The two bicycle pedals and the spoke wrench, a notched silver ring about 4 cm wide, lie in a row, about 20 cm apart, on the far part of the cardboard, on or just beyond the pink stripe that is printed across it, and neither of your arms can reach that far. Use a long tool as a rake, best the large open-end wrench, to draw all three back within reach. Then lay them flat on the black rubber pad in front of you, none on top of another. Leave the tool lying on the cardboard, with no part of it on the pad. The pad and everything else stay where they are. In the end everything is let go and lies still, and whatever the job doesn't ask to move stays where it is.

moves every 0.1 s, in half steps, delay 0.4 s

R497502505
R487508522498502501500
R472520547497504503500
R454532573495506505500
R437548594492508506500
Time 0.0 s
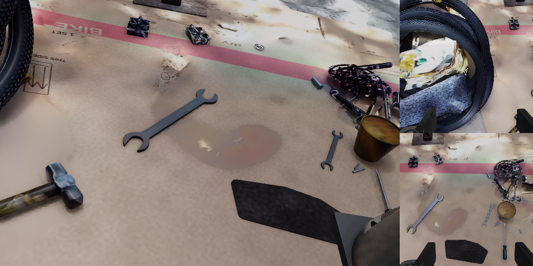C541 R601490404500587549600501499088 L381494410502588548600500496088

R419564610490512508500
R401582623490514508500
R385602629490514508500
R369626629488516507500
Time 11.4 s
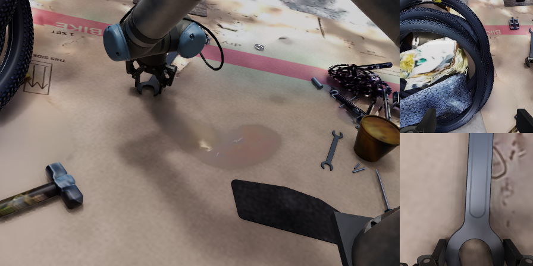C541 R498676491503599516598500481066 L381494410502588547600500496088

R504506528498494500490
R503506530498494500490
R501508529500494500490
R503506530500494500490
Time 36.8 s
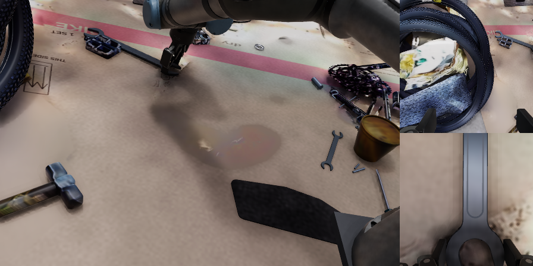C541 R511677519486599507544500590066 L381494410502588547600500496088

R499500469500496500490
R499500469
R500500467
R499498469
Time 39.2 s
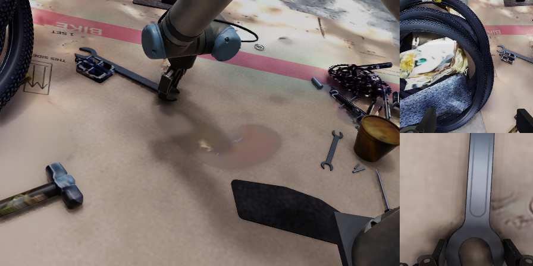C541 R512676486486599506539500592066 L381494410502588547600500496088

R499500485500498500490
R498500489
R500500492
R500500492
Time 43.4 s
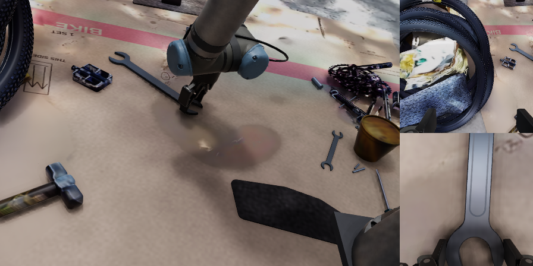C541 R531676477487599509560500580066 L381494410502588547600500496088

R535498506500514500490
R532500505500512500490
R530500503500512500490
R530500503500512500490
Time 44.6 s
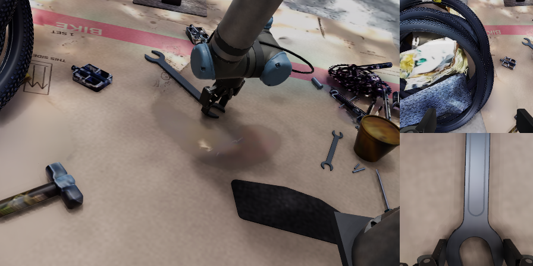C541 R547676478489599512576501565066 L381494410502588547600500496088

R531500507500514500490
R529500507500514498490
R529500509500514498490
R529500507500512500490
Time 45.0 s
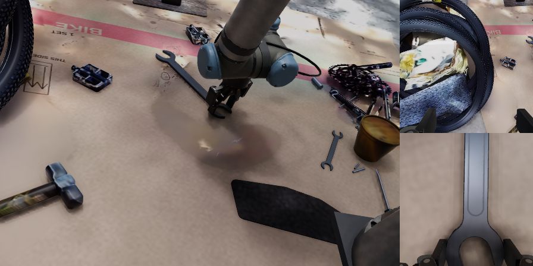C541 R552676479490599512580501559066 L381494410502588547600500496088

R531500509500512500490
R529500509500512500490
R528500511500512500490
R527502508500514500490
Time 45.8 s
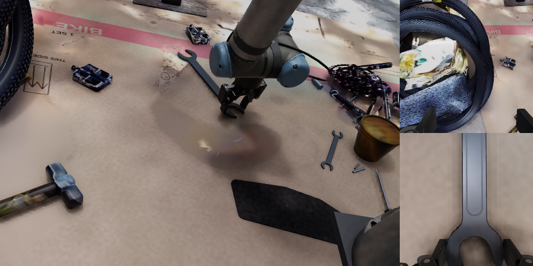C541 R562676482492599514589501546066 L381494410502588547600500496087

R526504510498512500490
R524506512498514500490
R523506514500514500490
R523506516500514500490
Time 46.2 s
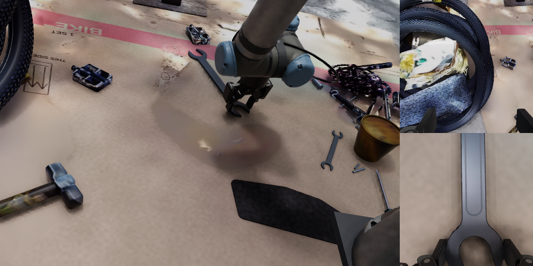C541 R566676484493599515592501539066 L381494410502588547600500496087

R523504518500512500490
R520504519498514500490
R517504523500514498490
R516504526500514498490
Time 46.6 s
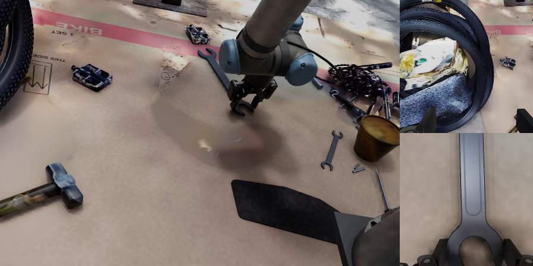C541 R570676487494599515595501531066 L381494410502588547600500496087

R512506527500512500490
R510506529498512500490
R506506528498510500490
R503504530500508500490
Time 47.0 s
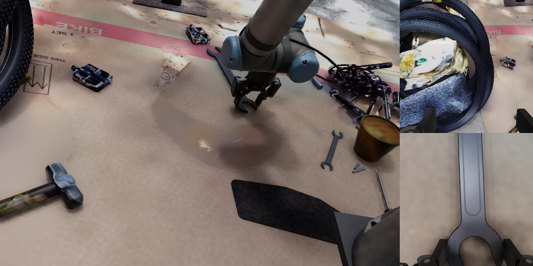C541 R572676491496599516597500523066 L381494410502588547600500496087

R501504529500506500490
R499504531500506500490
R497504530
R497506530500504500490
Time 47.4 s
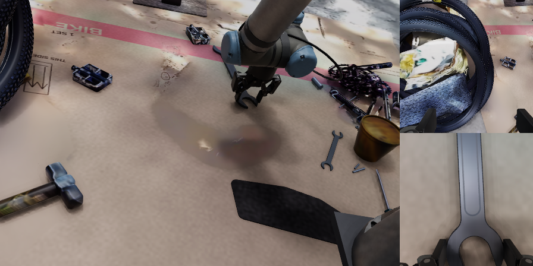C541 R573676497497599515598500517066 L381494410502588547600500496087

R496506528
R496506528
R496504528498502500490
R493504529
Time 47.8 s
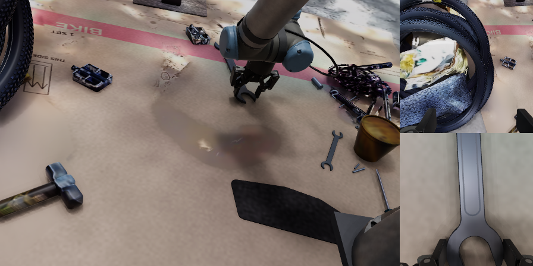C541 R572676503497599516599501515066 L381494410502588547600500496087

R493504529
R493506529
R493506529
R493506529
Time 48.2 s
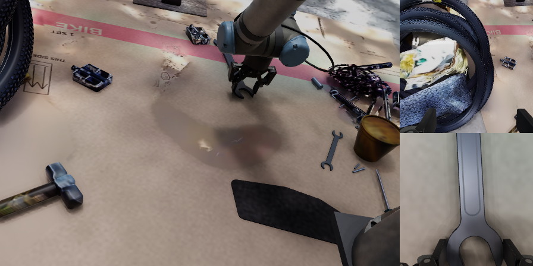C541 R571676508497599515599501514066 L381494410502588547600500496087

R491504529
R491506529
R492506527500498500490
R494506527
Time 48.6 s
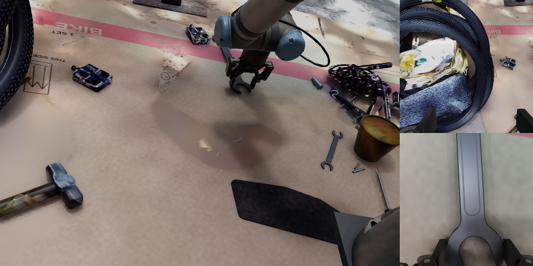C541 R569676514497599515599501514066 L381494410502588547600500496087

R494504527500496500490
R493506529
R494506527500496500490
R496506526
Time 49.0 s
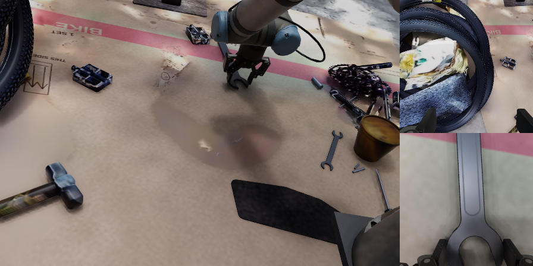C541 R567676520497599515599501514066 L381494410502588547600500496087

R498504518
R498506516498498500490
R498506516
R498506518
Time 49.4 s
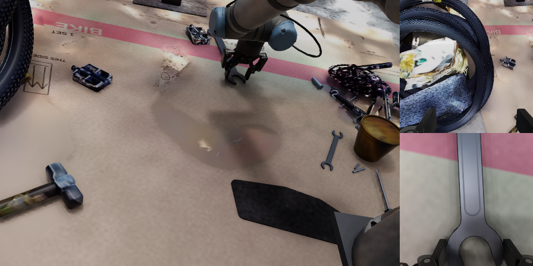C541 R566676525497599516599501516066 L381494410502588547600500496087

R502506511
R502506509500498500490
R502506509
R499506512
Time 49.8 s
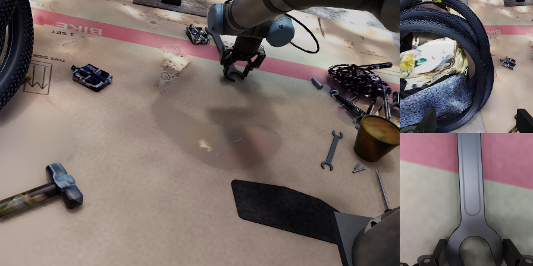C541 R565676529497599515598501517066 L381494410502588547600500496087

R499506512500498500490
R500506508
R503504507
R503504505
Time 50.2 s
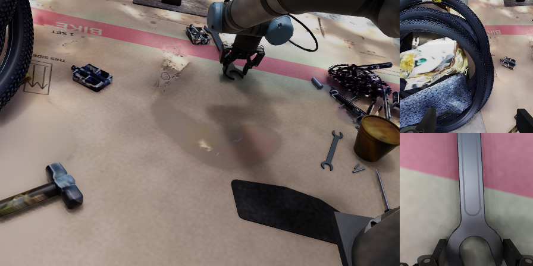C541 R564676531497599515598501518066 L381494410502588547600500496087

R503506507498498500490
R503506507
R501506506
R501506504
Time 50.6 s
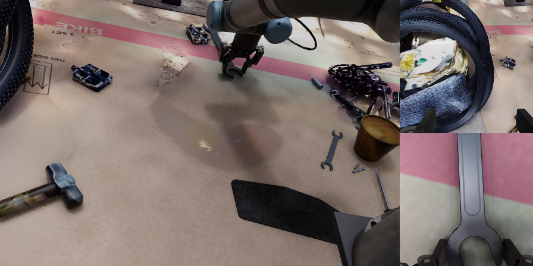C541 R564676533496599515598501519066 L381494410502588547600500496087

R501506502
R502506500
R502506500
R501506502
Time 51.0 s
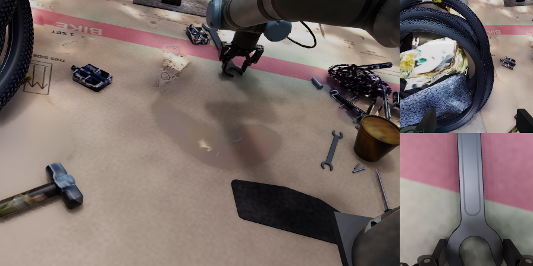C541 R564676534496599515598501520066 L381494410502588547600500496087

R503506505500498500490
R503506505
R503506503
R501504502
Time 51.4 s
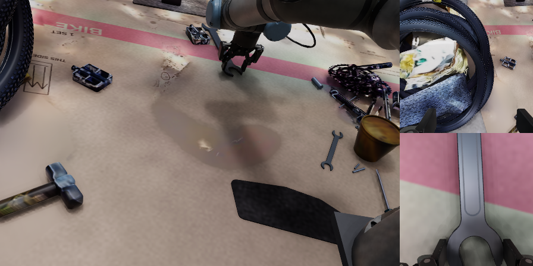C541 R564676535496599515598501520066 L381494410502588547600500496087

R501504502
R501506502
R501506502
R501506502
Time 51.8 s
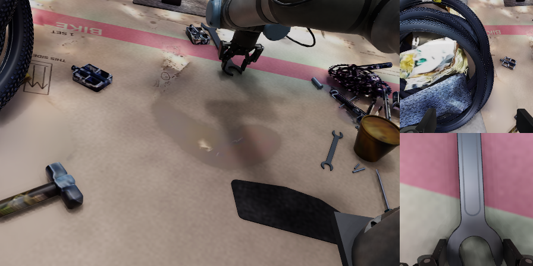C541 R564676536496599515598501521066 L381494410502588547600500496087

R502506500
R502506499
R503506497
R503506497
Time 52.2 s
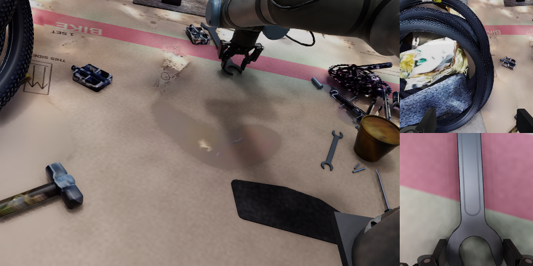C541 R563676537496599515598501521066 L381494410502588547600500496087

R503506497
R502504499
R502504499
hold
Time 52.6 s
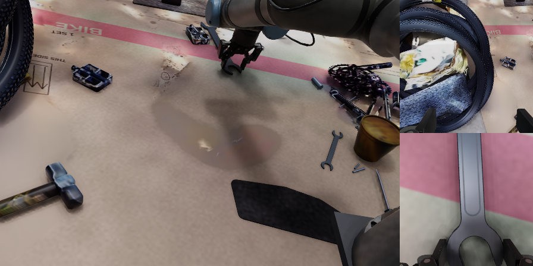C541 R563676537496599515598501521066 L381494410502588547600500496087

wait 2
R502500500500498500515
R502500500500498500515
R500500500500498500515
R498500500500500500512
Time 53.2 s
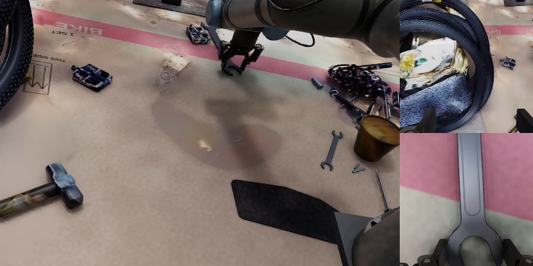C541 R564676537496599515598501521066 L381494410502588547600500496087

hold
hold
hold
hold
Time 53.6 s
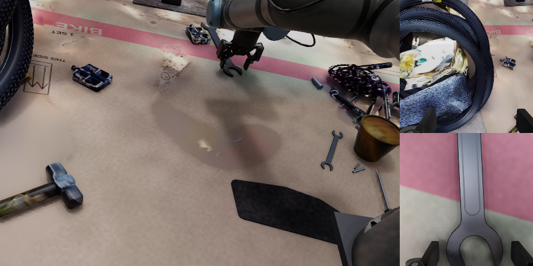C541 R564676537496599515598501522081 L381494410502588547600500496087

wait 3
R500500502
R498502501502498500500
R498504501
R498508500502496500500
hold
R500506500
R500506500500498500500
R500508502
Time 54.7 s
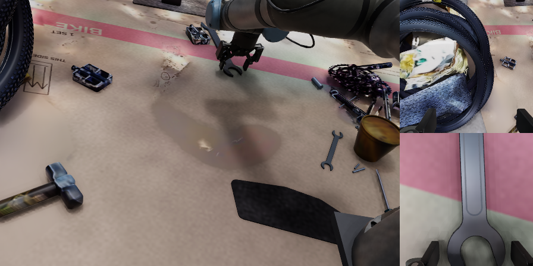C541 R564677537496599516597500523081 L381494410502588547600500496087

R500506502502496500500
R500506500
hold
R500496502
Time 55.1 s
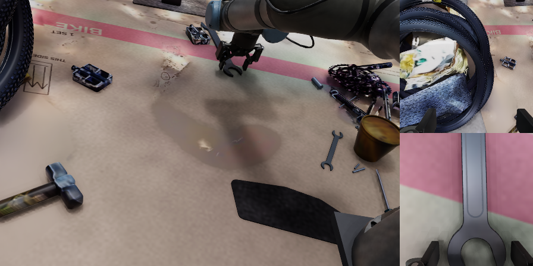C541 R563678537495599516597500525081 L381494410502588547600500496087

hold
hold
R499496504
R499496504
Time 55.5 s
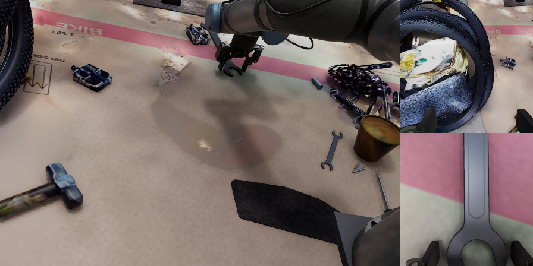C541 R563679537495598517597500526081 L381494410502588547600500496087

hold
R501504496
R500502498
R500502500
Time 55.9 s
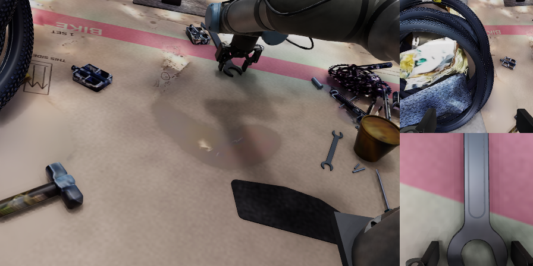C541 R563678538495598517597500526081 L381494410502588547600500496087

R500498502
hold
R501504496
hold
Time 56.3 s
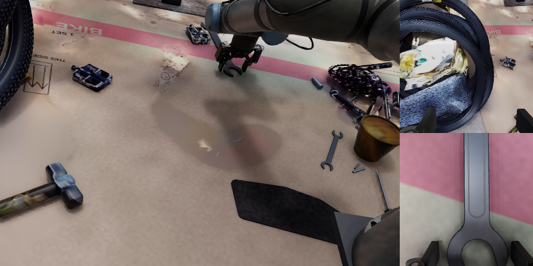C541 R563678538495598517597500526081 L381494410502588547600500496087

hold
R501498502
R504498501
R504498501
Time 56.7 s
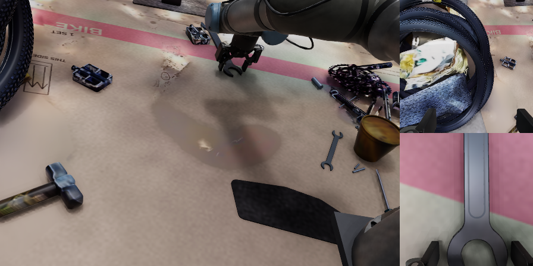C541 R563679537495598517597500526081 L381494410502588547600500496087

R504502499500500500460
R501498502500500500460
R501498502500500500460
R500500498500500500460
R500502498500500500460
R500502498500500500460
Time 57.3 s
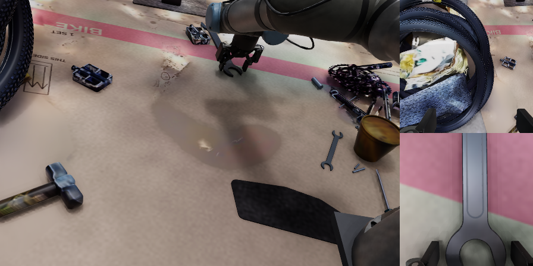C541 R564678538495598517597500525066 L381494410502588547600500496087

hold
hold
hold
hold
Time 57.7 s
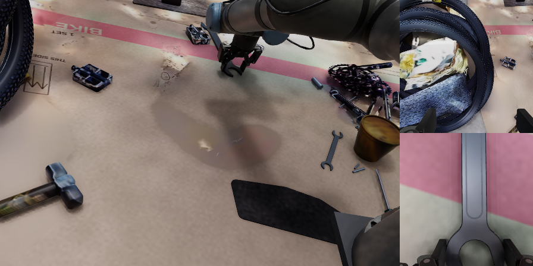C541 R564678538495598517597500525066 L381494410502588547600500496087

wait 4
R500494498496498499490
R500488498
R501488494496492499490
R500492492498488500490
R500490492500482500490
R500490490502482500490
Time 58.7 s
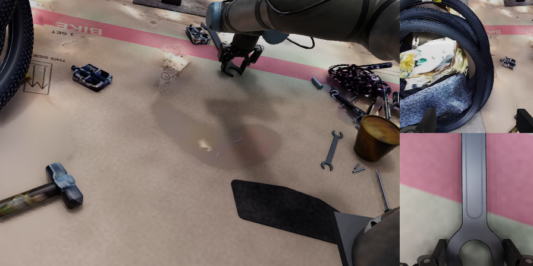C541 R564678537495599515597500526066 L381494410502588547600500496087

R503490497502480500490
R503488503502478500490
R503490505500476500490
R502496500500476500490
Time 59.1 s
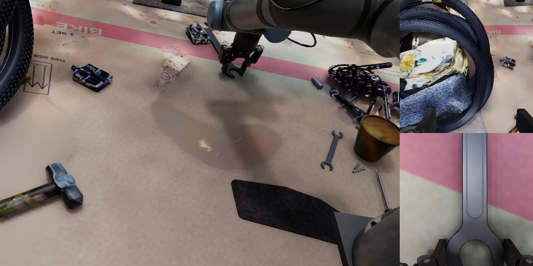C541 R564678534494599514594501535066 L381494410502588547600500496087

R503496503500478500490
R503498503502478500490
R504498501500478500490
R502498500500476500490
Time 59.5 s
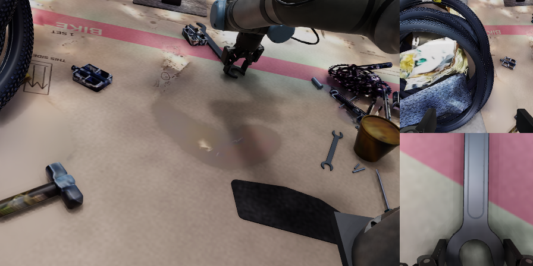C541 R565677534492599513588500548066 L381494410502588547600500496087

R503498503500476500490
R503500503500476500490
R503498503500478500490
R504498501500478500490
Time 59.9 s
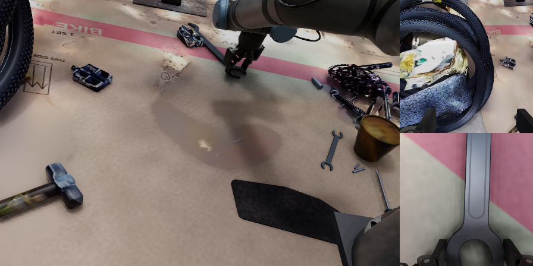C541 R566677535491599512580500560066 L381494410502588547600500496087

R504498501500478500490
R503498503500478500490
R503498503500478500490
R503500503500476500490
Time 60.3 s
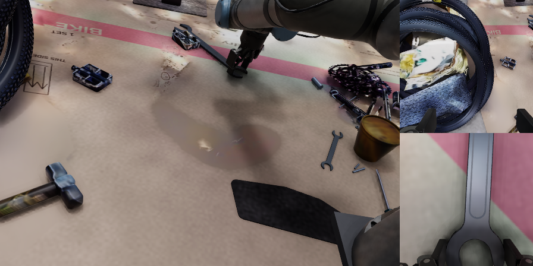C541 R567677535489599511570500571066 L381494410502588547600500496087

R502500499500478500490
R501500494500480502490
R499498485500486502490
R497490485502488500490
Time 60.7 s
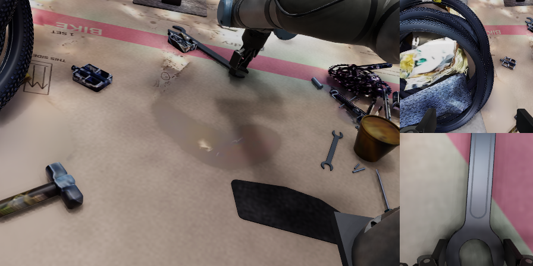C541 R568677535488599509560500580066 L381494410502588547600500496087

R494490480502492500490
R492490480502494500490
R493490478
R493490476502496500490
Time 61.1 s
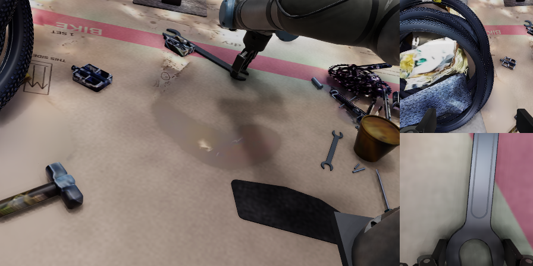C541 R569678532486599507551501586066 L381494410502588547600500496087

R492490473
R492490473502496500490
R492490473
R493492476500496500490
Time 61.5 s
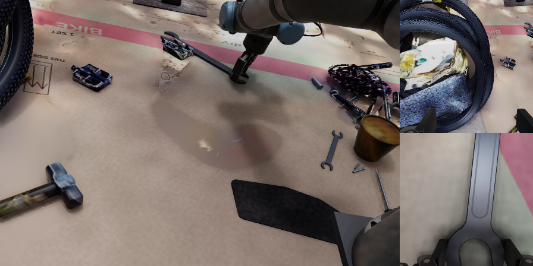C541 R568678527486599507549501587066 L381494410502588547600500496087

R491492475
R491492475
R492490473
R494490474
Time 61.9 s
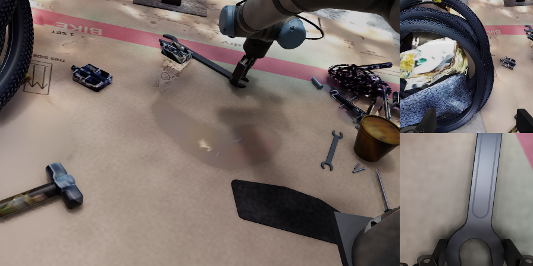C541 R567678521486599507547501588066 L381494410502588547600500496087

R494490474502498500490
R492492473
R492492473
R492492473502498500490
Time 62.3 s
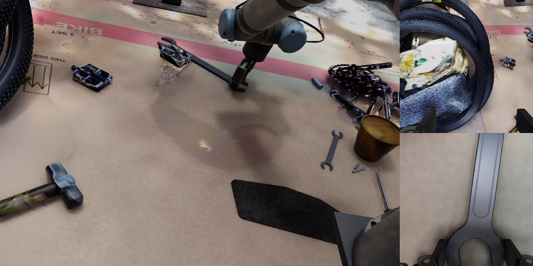C541 R567678516486599506546501589066 L381494410502588547600500496087

R493492476
R493492476
R493492486500498500490
R493492486
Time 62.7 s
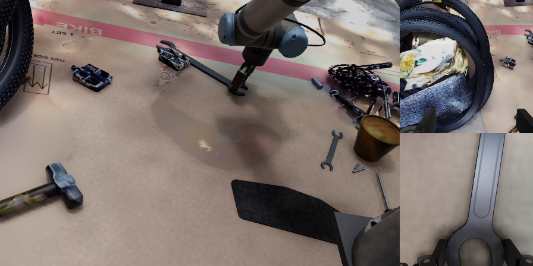C541 R566678510486599506546501589066 L381494410502588547600500496087

R495492488
R493492484
R495492486
R495492486502498500490
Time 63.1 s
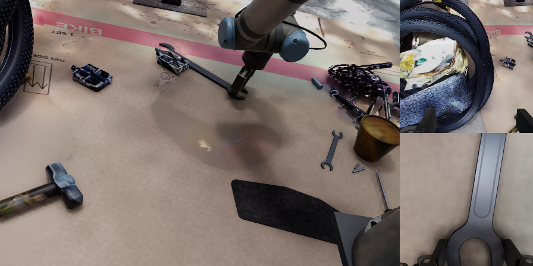C541 R565678506486599506545501589066 L381494410502588547600500496087

R495492488
R494492492
R495492497
R497492497
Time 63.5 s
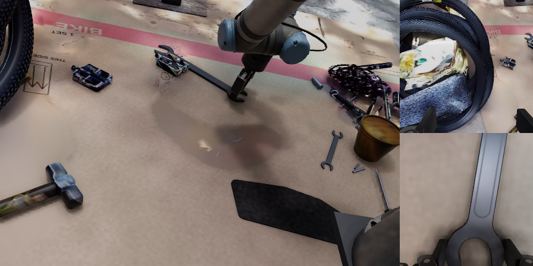C541 R565678502486599506545501590066 L381494410502588547600500496087

R497492495
R495494495
R495494495
R495494497
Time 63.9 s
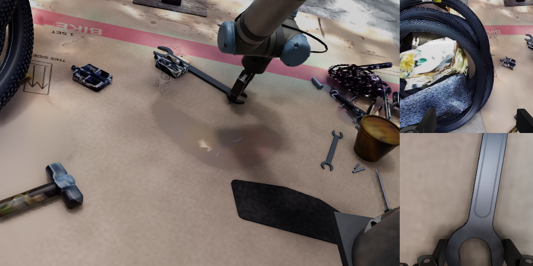C541 R564677500486599506544501590066 L381494410502588547600500496087

R497492497
R496492499
R496492499
R496492499
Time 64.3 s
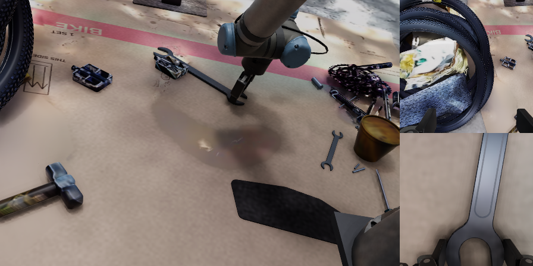C541 R564678498486599506544501590066 L381494410502588547600500496087

R496492499500498500490
R496494499
R496494499
R496494499
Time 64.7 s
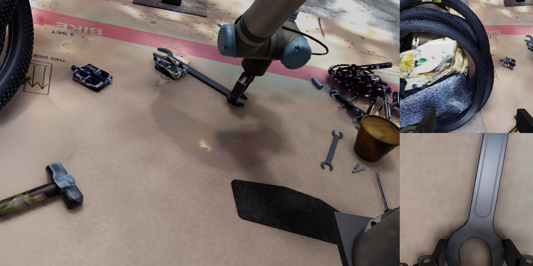C541 R564677497485599506544501590066 L381494410502588547600500496087

R496492499
R496492499
R496492499
R496494499
